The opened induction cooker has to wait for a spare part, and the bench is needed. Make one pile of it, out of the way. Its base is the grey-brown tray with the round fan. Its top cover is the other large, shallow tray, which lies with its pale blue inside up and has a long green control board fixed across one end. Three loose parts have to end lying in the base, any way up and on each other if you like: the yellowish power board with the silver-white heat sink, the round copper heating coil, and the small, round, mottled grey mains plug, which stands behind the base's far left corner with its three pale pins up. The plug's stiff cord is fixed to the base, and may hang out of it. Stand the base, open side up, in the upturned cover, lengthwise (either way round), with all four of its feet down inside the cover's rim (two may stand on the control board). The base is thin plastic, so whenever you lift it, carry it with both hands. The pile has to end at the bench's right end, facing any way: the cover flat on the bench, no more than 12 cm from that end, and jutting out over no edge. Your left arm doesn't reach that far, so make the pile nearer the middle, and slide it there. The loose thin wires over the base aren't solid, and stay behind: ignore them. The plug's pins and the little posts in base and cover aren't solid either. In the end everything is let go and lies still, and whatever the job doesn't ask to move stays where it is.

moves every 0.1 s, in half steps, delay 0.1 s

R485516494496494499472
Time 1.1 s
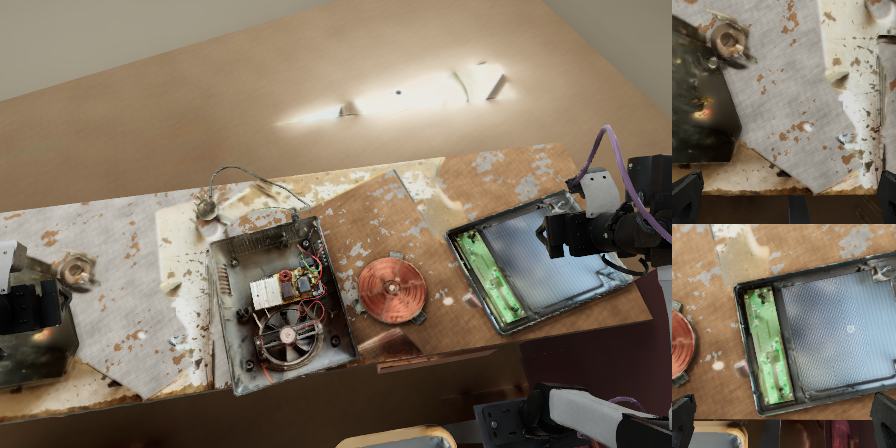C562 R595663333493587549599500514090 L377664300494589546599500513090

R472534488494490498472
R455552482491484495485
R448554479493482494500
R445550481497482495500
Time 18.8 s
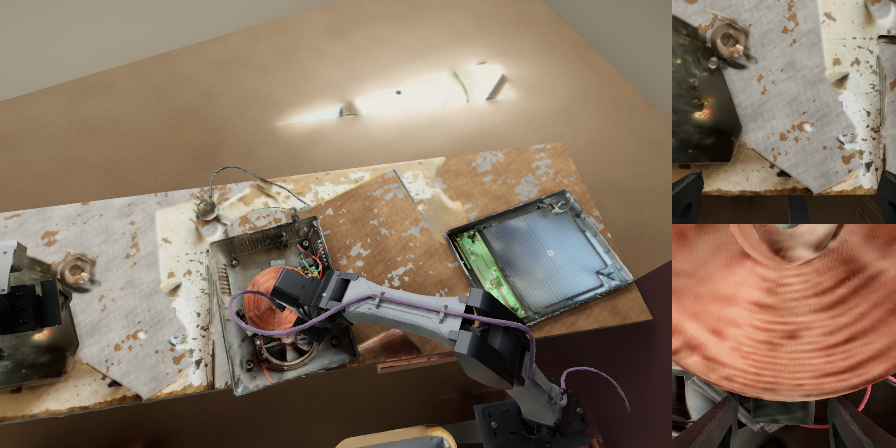C562 R485727308481598512550499586046 L377664300494589546599500513090

R512476495499502498500
R517452492499504498500
R526422495499520498500
R533400501502536501500
R554414515502548501500
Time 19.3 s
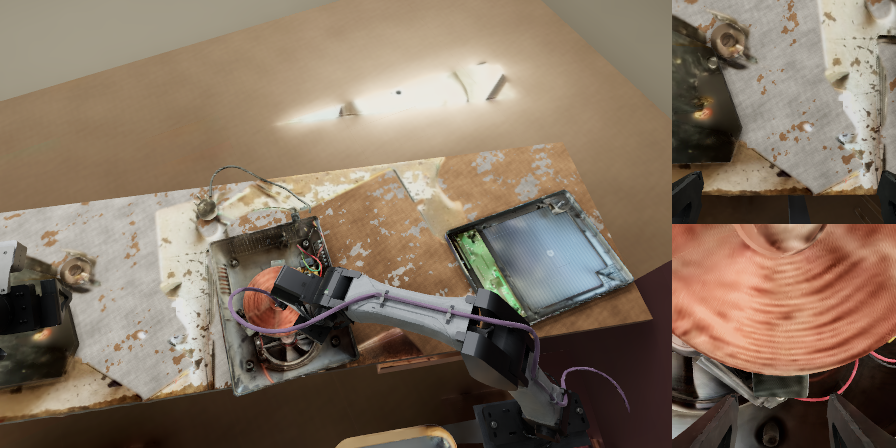C562 R487721308482598512553499585046 L377664300494589546599500513090

R578442527502552499500
R572476524500542494500
R584502533498542491500
R585514540498544491500
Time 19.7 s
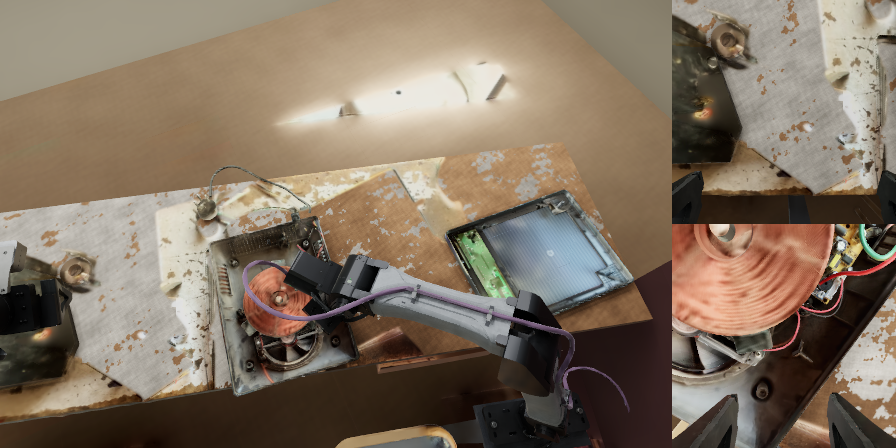C562 R494708312483597519571499571046 L377664300494589546599500513090

R582514535498540491500
R578504542501542496489
R577498544502542499489
R573502537502538499493
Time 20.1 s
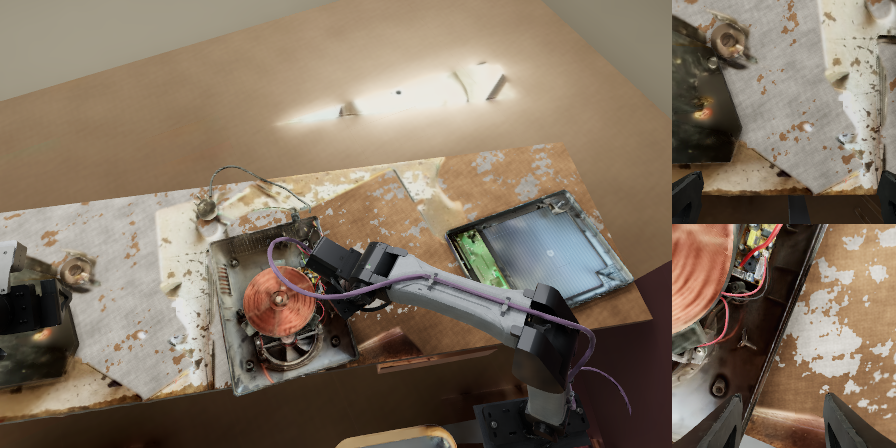C562 R506709319489597521583497556036 L377664300494589546599500513090

R576504540502540499500
R578508542504542499500
R572510538502538499500
R576510541504540499500
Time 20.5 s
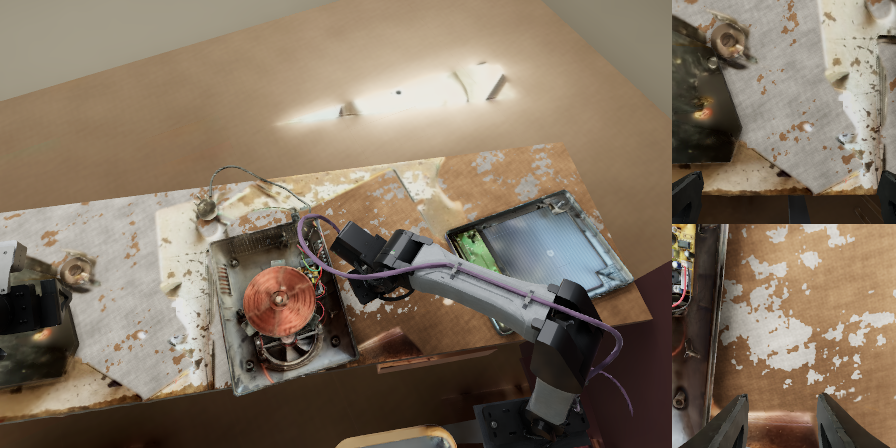C562 R517709326494597524592496539035 L377664300494589546599500513090

R575512543504542499500
R570512538502538499500
R574512541502540499500
R576512541502540499500
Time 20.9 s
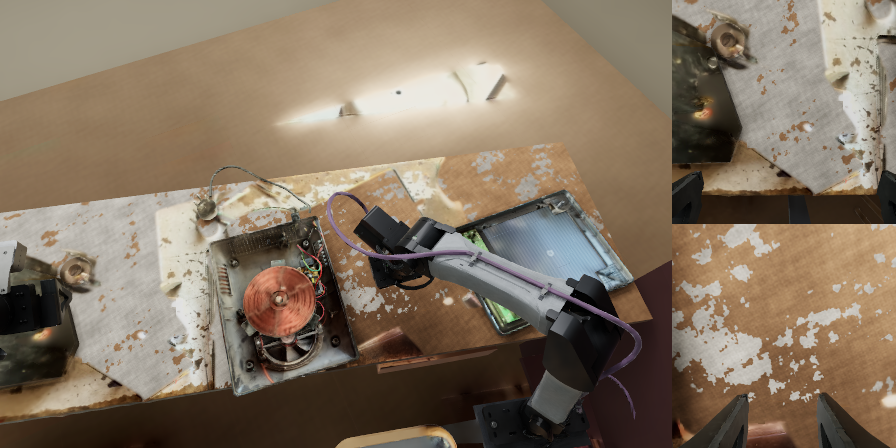C562 R527709333498597526598496521035 L377664300494589546599500513090

R573514535503538497500
R577512536503538497500
R579512538505540497500
R573512535503538497500
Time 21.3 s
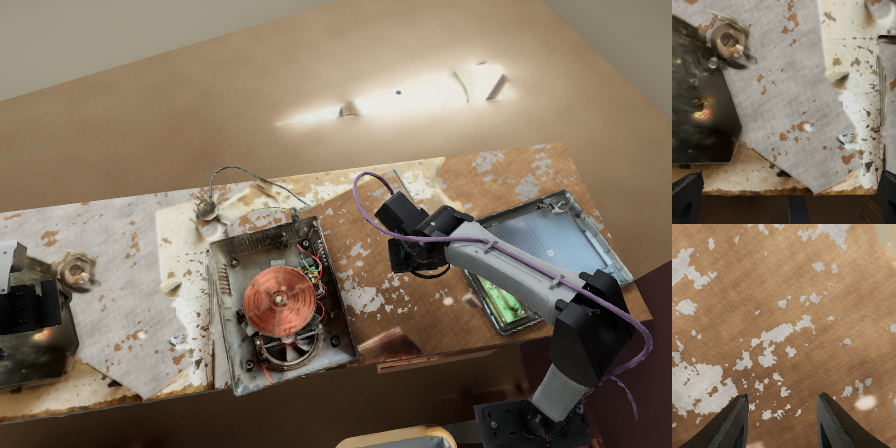C562 R536710340503596527600496505035 L377664300494589546599500513090

R577512538503540497500
R577514536503540497500
R572514532502536499500
R578516534503538497500
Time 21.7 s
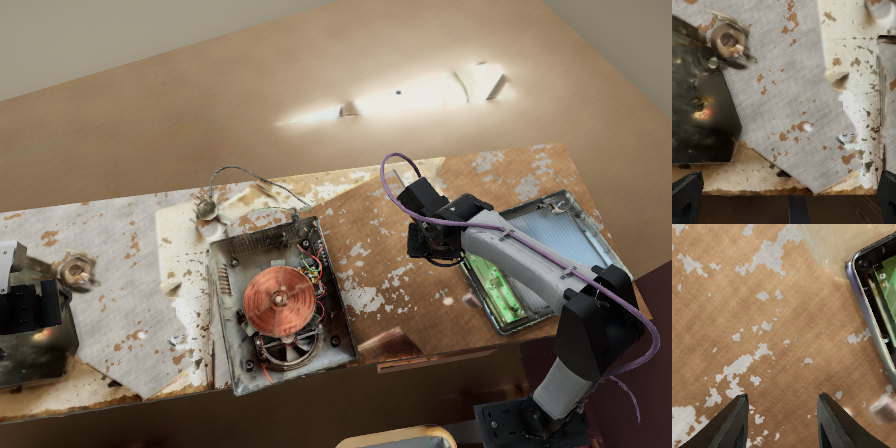C562 R549710348508596528598497483035 L377664300494589546599500513090

R580518534501540496500
R572518532501538496500
R575520535501540496500
R577522538499540496500
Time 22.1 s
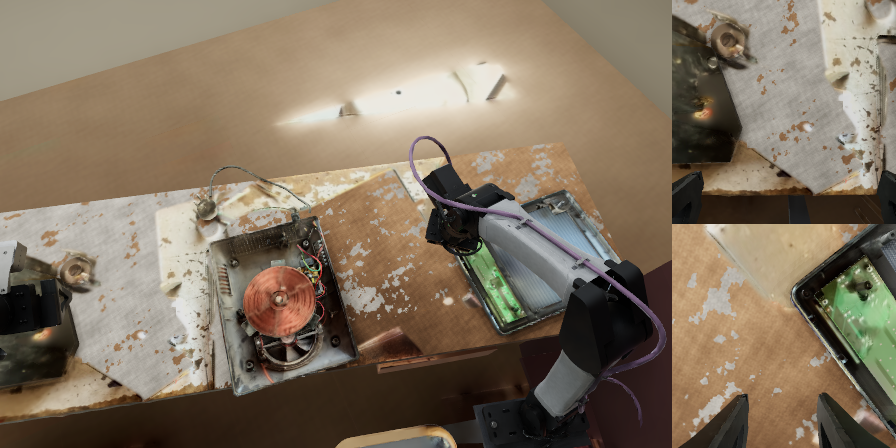C562 R560710354513595528594498465035 L377664300494589546599500513090

R569524537499536496500
R571526542499538496500
R574526541499540496500
R569524537499538496500
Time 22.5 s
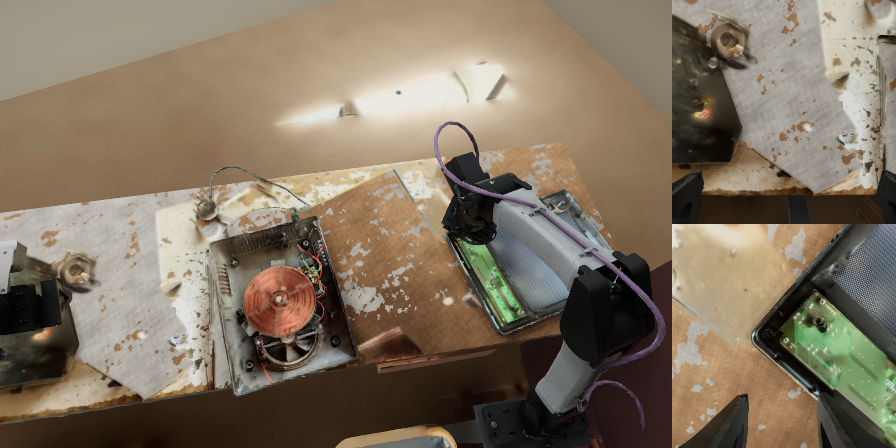C562 R571711362517595527586499449035 L377664300494589546599500513090

R574524539499540496500
R577526538497540495500
R570526534495538496500
R576530531495540496500
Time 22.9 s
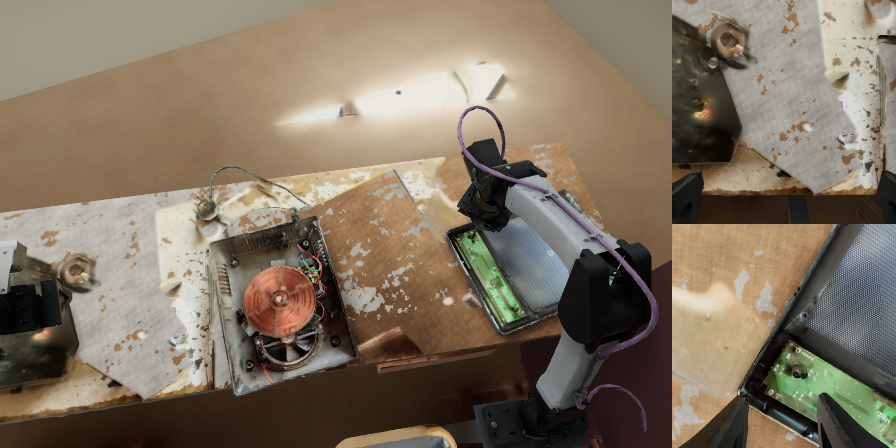C562 R580711369521594526576501435035 L377664300494589546599500513090

R577530529493540496500
R572530526493538496500
R576530527493540496500
R578532525493542496500
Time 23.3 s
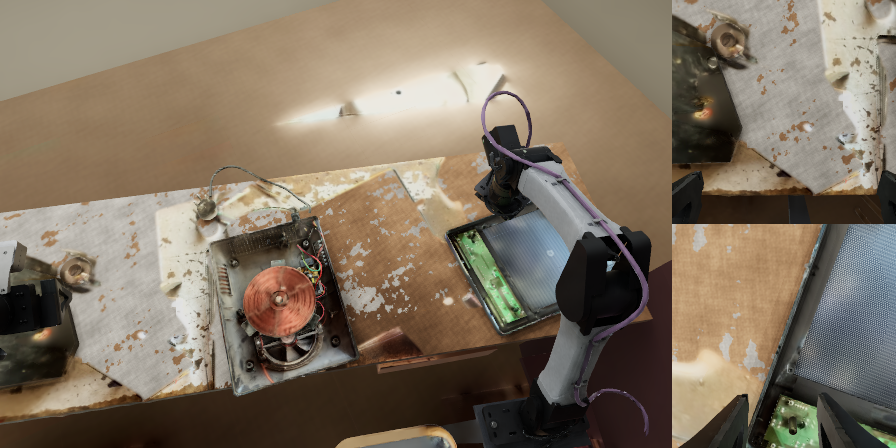C562 R591712377525594523563502422035 L377664300494589546599500513090

R571532521493538496500
R575538523491536495500
R577544521491534495500
R577546523490532497500
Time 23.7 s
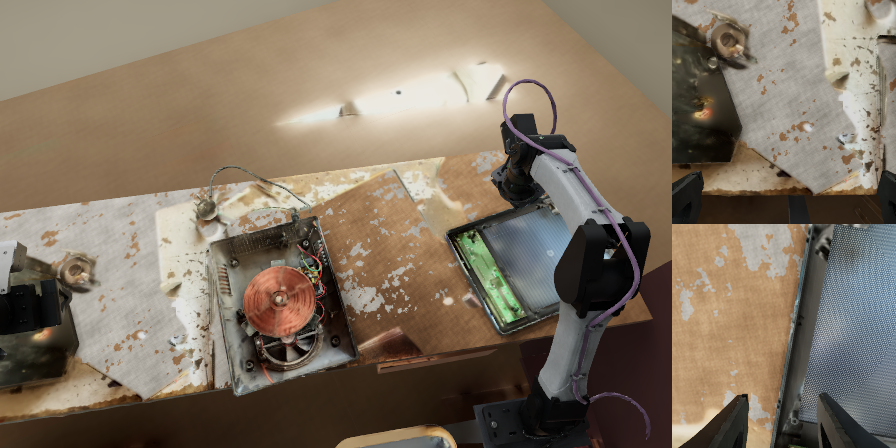C562 R604713385529594520546505411035 L377664300494589546599500513090

R574554518488526497500
R563558511488520497500
R548558505488512497500
R539554500488508497500
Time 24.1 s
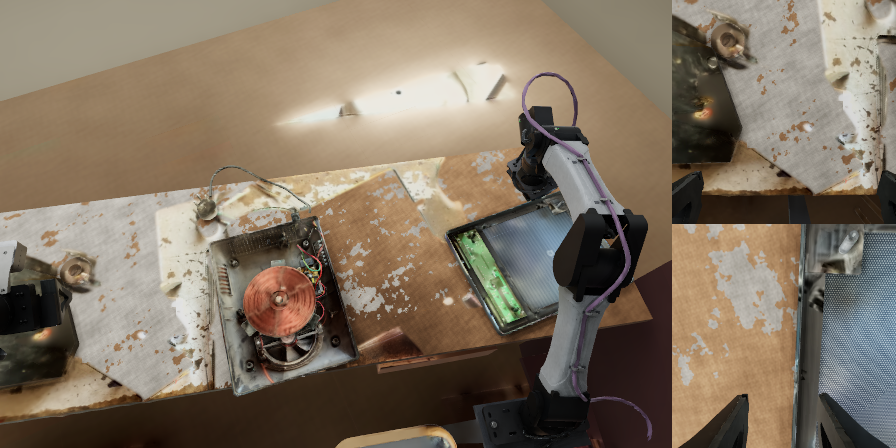C562 R613716390531594517537505407035 L377664300494589546599500513090

R529546500488506497500
R527542501490504497500
R524542496490504497500
R522544494488502497500
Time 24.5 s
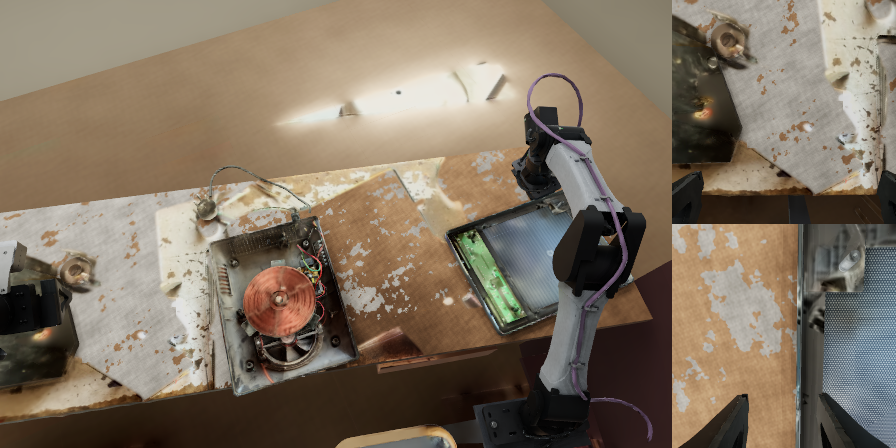C562 R617718391531594516534505406035 L377664300494589546599500513090

R522546496488502497500
R523546498490500497500
R523546498490500497500
R522544496490500497500
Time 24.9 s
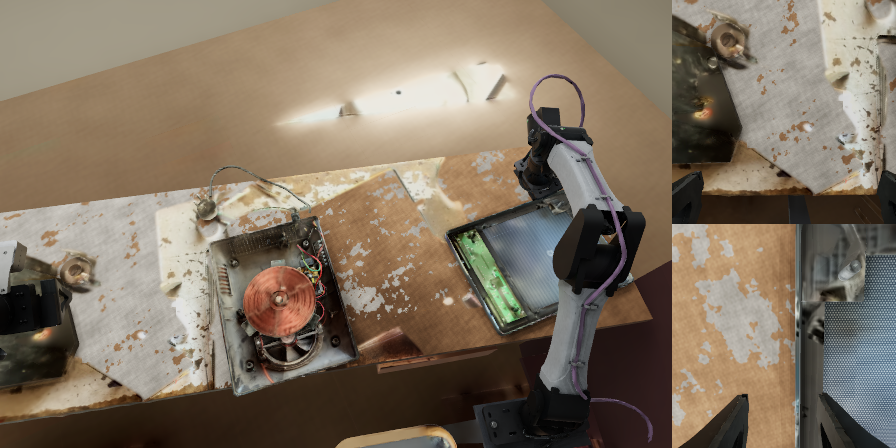C562 R619720392531594515534504406035 L377664300494589546599500513090

R516542496490500497500
R510538494490500497500
R507534496492500498500
R508532494492500498500
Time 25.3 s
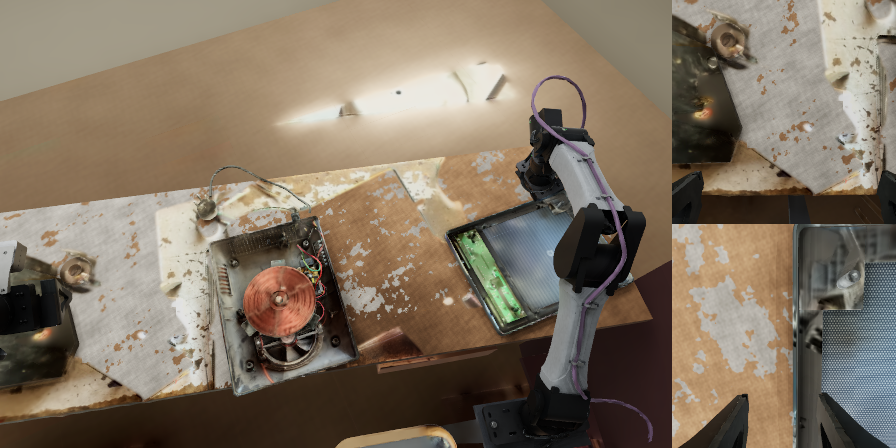C562 R621721392532594515534504406035 L377664300494589546599500513090

R508532494492500498500
R508530494492500498500
R506522493494500498500
R505510497
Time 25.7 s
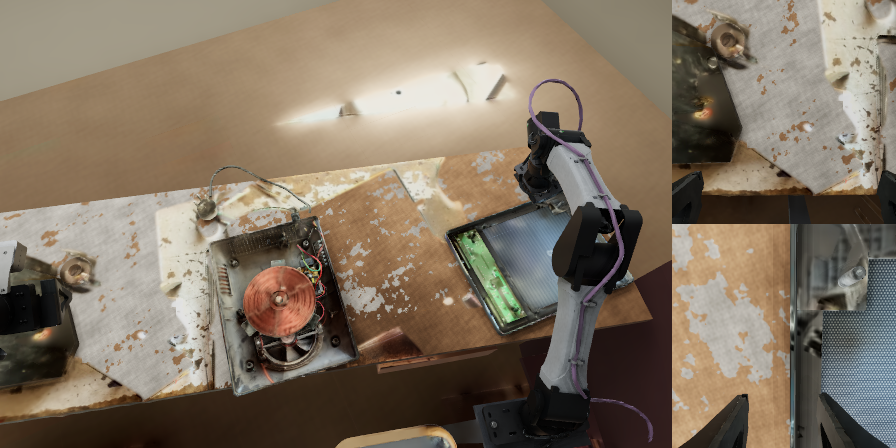C562 R621725392532594512534501406035 L377664300494589546599500513090

hold
hold
hold
hold
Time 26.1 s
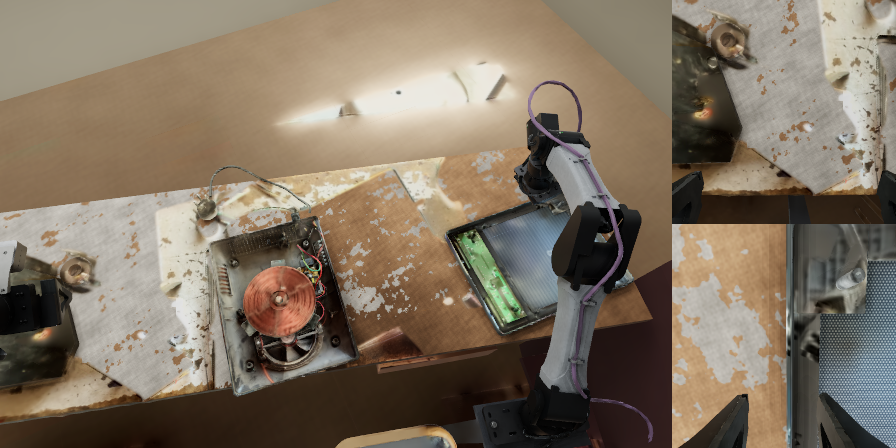C562 R622726392532594512534500406035 L377664300494589546599500513090

R508512500494500498500
R514522502492500498500
R516528500490500497500
R514532494490500497500
R510526492492500498500
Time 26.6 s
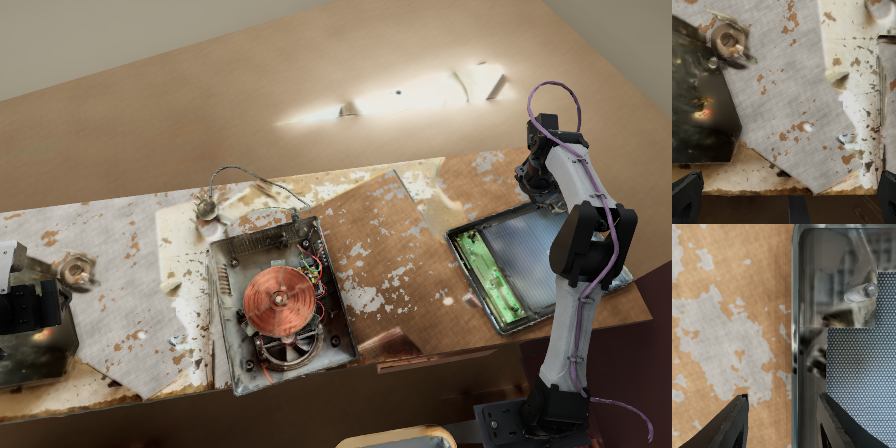C562 R624729393534594510534498406035 L377664300494589546599500513090

R507520496
R505516497
R505520497
R504522499
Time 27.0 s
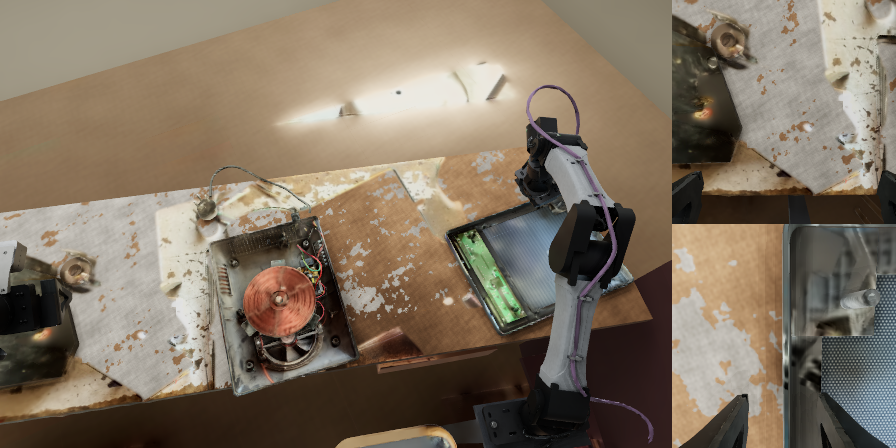C562 R625731392534594508534496406035 L377664300494589546599500513090

R504524499
R503524497
R502520494494500500466
R500518492494500500466
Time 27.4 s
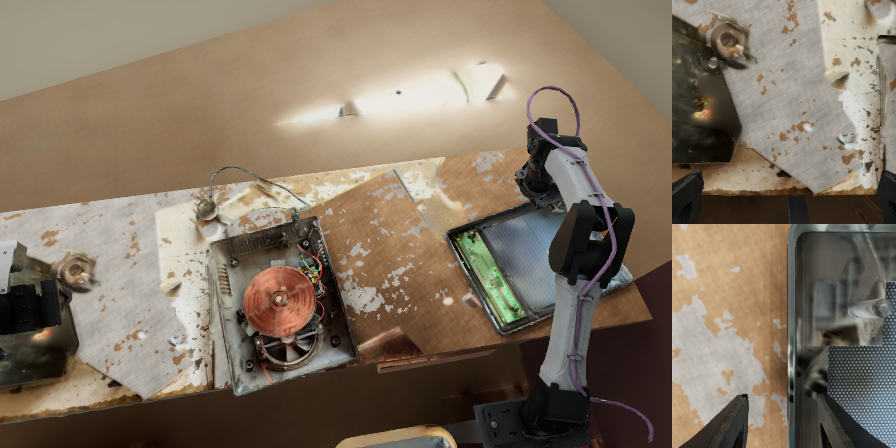C562 R626733393534593509534497406014 L377664300494589546599500513090

R500514492496500501486
R497512497
R497512497
R497512497
R497512497
R497512497
R497512497
R497512497
R499512498
R497512497
R497512497
R497512497
R494508498499500502498 L506506510500500500485
